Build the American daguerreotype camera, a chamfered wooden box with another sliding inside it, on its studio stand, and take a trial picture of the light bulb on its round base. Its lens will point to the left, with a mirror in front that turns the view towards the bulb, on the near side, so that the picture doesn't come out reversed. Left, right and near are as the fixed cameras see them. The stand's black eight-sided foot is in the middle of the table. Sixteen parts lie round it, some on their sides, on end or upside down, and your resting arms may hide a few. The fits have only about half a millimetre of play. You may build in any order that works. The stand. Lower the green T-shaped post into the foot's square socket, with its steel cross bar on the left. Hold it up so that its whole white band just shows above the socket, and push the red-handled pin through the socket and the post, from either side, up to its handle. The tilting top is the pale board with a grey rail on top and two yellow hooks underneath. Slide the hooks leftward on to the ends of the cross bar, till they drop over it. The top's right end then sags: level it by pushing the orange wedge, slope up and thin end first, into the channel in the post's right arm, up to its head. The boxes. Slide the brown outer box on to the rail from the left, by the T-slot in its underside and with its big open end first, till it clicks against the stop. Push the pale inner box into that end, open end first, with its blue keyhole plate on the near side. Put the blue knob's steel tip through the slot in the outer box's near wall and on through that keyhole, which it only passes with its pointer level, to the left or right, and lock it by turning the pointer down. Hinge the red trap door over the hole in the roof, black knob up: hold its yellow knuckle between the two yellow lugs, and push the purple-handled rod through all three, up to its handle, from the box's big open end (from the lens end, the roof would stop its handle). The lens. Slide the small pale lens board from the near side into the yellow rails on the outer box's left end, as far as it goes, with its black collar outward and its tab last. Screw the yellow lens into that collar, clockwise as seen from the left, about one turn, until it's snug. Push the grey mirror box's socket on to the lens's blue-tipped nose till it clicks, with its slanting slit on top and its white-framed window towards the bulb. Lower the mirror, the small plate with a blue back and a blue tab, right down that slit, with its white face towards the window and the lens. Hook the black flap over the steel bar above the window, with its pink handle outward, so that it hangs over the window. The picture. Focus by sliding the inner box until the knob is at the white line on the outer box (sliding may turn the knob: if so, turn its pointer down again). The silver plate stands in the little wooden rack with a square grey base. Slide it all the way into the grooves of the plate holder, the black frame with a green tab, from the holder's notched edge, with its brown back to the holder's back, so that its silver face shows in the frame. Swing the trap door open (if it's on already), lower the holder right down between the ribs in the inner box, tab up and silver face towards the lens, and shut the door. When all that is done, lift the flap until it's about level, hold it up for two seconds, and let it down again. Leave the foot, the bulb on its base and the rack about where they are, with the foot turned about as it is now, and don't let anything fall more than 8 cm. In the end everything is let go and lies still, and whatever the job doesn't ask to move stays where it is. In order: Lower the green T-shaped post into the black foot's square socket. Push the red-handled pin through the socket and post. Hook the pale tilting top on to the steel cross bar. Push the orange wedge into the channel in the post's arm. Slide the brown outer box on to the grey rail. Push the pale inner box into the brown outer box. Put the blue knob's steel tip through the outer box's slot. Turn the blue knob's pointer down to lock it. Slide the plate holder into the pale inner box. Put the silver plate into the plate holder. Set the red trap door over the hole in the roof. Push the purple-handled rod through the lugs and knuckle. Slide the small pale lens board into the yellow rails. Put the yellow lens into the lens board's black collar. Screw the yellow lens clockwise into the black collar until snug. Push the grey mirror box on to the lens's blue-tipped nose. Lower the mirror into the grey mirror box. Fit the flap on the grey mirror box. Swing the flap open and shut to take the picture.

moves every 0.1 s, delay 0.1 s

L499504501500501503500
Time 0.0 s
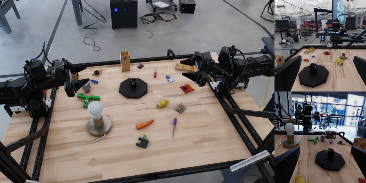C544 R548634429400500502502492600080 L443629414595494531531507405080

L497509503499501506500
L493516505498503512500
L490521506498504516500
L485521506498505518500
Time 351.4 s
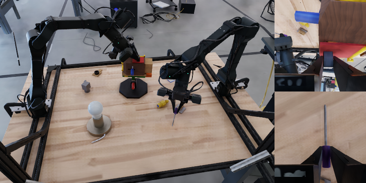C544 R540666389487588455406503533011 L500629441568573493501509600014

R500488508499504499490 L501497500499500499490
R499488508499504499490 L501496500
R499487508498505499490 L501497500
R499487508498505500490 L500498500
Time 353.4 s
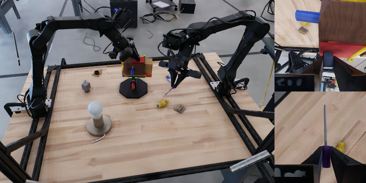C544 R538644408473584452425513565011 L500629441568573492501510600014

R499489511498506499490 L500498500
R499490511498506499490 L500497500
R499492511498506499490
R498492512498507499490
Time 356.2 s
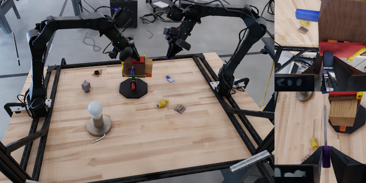C544 R533629443450578462484535592011 L500629441569572492501510600014

R498503510498506499490
R498504510498506499490
R498505510498505499490
R499505509499505499490
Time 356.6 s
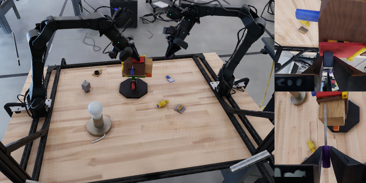C544 R533630447449578464491537592011 L500629441569572492501510600014

R498504508499504500490
R498503507499504500490
R499503506499503500490
R499503504
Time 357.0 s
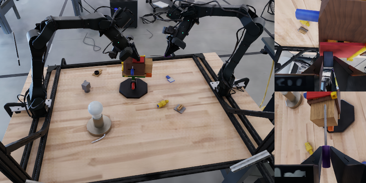C544 R532631450447577466496538592011 L500629441569572492501510600014

R498503503499502499490
R497502502
R496502501
R496502502
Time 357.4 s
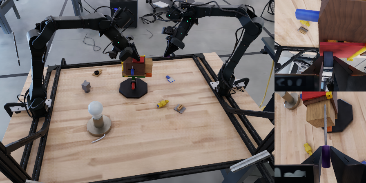C544 R531632451447578466499540592011 L500629441569572492501510600014

R496503502
R496503502500501500490
R496503502
R496503502500502500490
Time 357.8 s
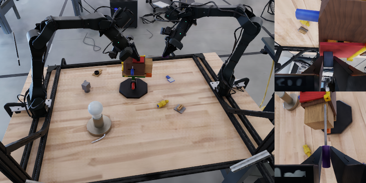C544 R529633452446577466499539592011 L500629441569572492501510600014

R497502501
R497502500
R497502500
R496502501
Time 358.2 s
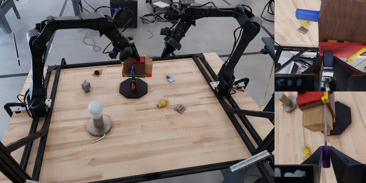C544 R528634452446577467501540592011 L500629441569572492501510600014

R497501501
R498500501
hold
hold
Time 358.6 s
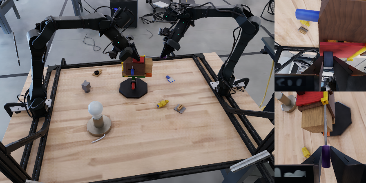C544 R527634452446577467500539592011 L500629441569572492501510600014

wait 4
R499501500 L500500500
R497500500
R496500500 L500499500
R497499500
R497499500
R496500500
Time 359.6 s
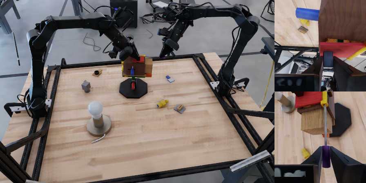C544 R526634452446578467500539592011 L500628441569572492501510600014

R497500499
R497500499
R498499500
hold
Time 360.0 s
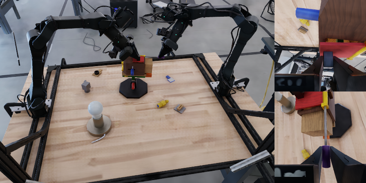C544 R525634452446577467500539592011 L500628441569572492501510600014

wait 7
R499500500
hold
R497500500
R496500500
R495501500
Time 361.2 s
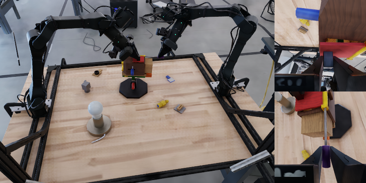C544 R524634452446578467501539592011 L500628441569572492501510600014

R495500500
R497500500
R498500500
R498501500
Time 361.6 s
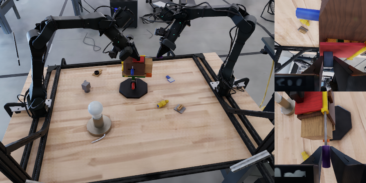C544 R522634452446578467500539592011 L500628441569572492501510600014

hold
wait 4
R498500499
R495500500
R493500500499500501490
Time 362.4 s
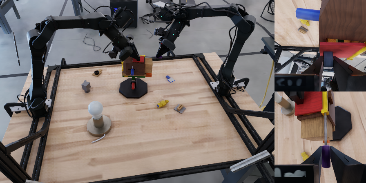C544 R521634452446577467500539592011 L500628441569572492501510600014

R492499500
R492500500
R494499500
R495499500
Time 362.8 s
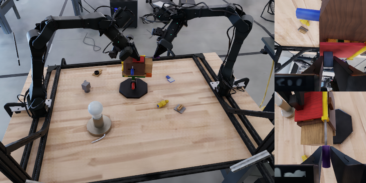C544 R518634452445577467500540592011 L500628441569572492501510600014

R495500500
R494500501
R494499501
R495499500
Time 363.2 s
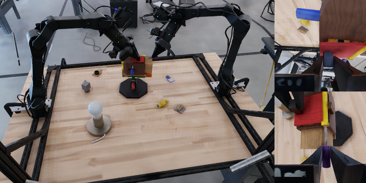C544 R516634452445577467500540592011 L500628441569572492501510600014

R497500500
R497500500
R496500500
R495500500
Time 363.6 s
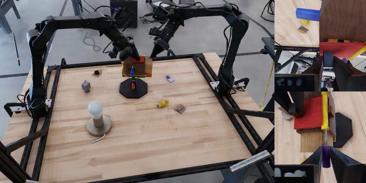C544 R515634452445577467500540592011 L500628441569572492501510600014

R496500500
R495500500
R496500500
R496499500
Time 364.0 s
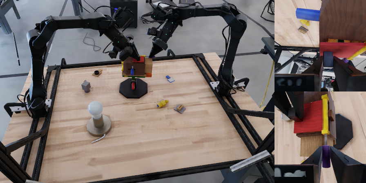C544 R513634452445577467500540592011 L500628441569572492501510600014

R496500500
R497500500
hold
hold
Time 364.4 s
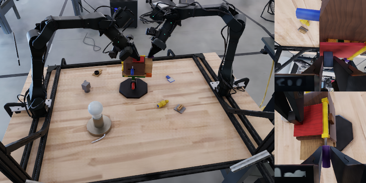C544 R511634452445577467500540592011 L500628441569572492501510600014

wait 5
R499499500
R498499500
R496499500
R495500500
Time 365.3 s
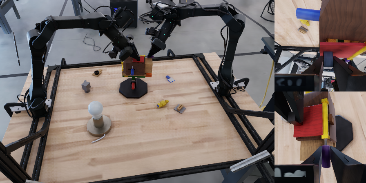C544 R511634452446577466500540592011 L500628441569572492501510600014

R496499501
R497499500
R496499500
R496498500
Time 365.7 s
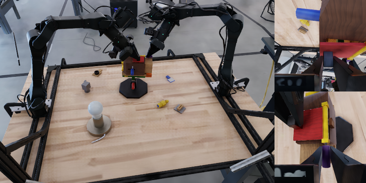C544 R509634452446577466500540592011 L500628441569572492501510600014

R498499500
R498499500
hold
hold
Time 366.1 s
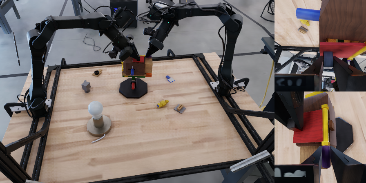C544 R508634452446577467500540592011 L500628441569572492501510600014

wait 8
R500500500500500501514
R500500500500500501512
R500500500500500500510
hold
hold
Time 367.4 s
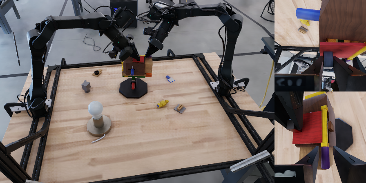C544 R508634452445577467500540592022 L500628441569572492501510600014

hold
R502500500
R503498501
R506493503 L500501500501500499490
R508489504 L499502500503500500490
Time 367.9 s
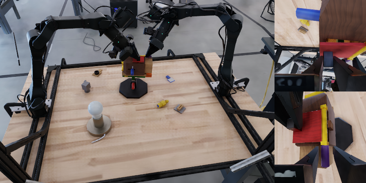C544 R509633453445577467501540592022 L500628441569572492501510600014

R508488505 L499503499504500500490
R507492503 L499502499504500500490
R506492503 L499502500503500500514
R506491504 L499502500504500500512
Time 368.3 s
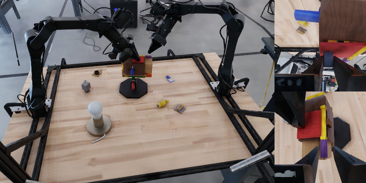C544 R512629454445577467501540592022 L500629441569572496501505600014

R505493503 L499501500503500500510
R503497501 L497499501
L495497500
L494496501
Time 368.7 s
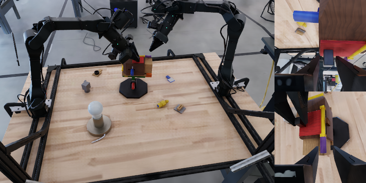C544 R513627455445577467501540592022 L499628441569572498502502600024

L495495500
L495495500
L495495501
L496496501
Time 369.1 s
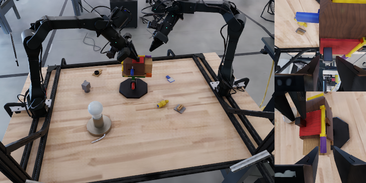C544 R513627455445577467501540592022 L497627441569572498502502600024

L496497500
L496497500
L496496500
L497497500
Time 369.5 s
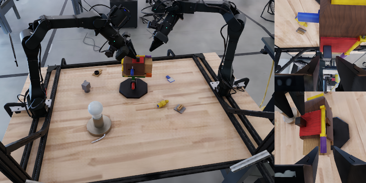C544 R513627455445577467501540592022 L496625441569572498502502600024

L497497501
L496497500
L496496500
L496496501
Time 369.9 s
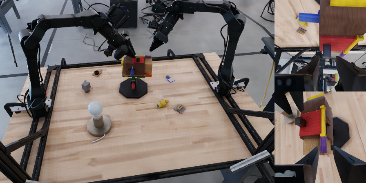C544 R513627455445577467501540592022 L495624441569572498502502600024

L496497501
L497497500
hold
hold
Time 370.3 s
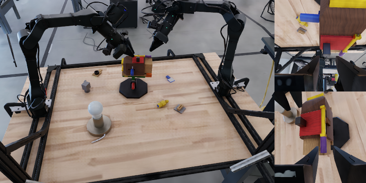C544 R513627455445577467501540592022 L494623441569572498502502600024

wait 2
L492500505501501503500
L486501509502503506500
L477504515503505509500
L472508519503505511500
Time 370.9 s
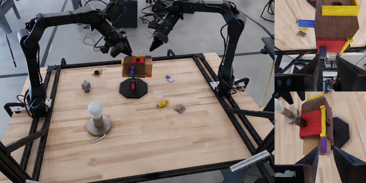C544 R513627455445577467501540592022 L489623444564577497505500600024

L472508519503505510500
L473511518503505510500
L473514518503506510500
L472515518503505511500
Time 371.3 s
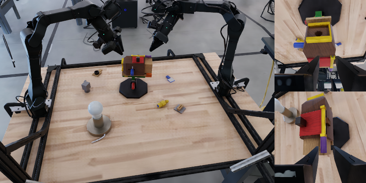C544 R513627455445577467501540592022 L477627452552585495513498599024

L473516518503505511523
L473519518503505511523
L474519517503506510515
L475520517503505509500
